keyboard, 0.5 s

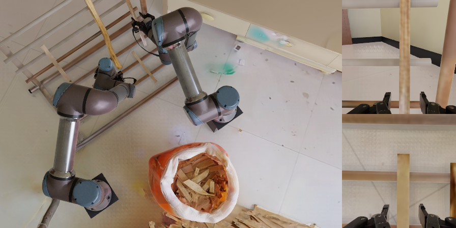R -344 2105 750, 0 100 0, -80 0 -60, 50. L -195 1885 1079, -57 34 75, 80 0 60, 49. Camera 2172, 0 97 26, 100 0 0

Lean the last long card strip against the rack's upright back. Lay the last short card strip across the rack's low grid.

R> a1 r57 s1 L> d32 r19 s43
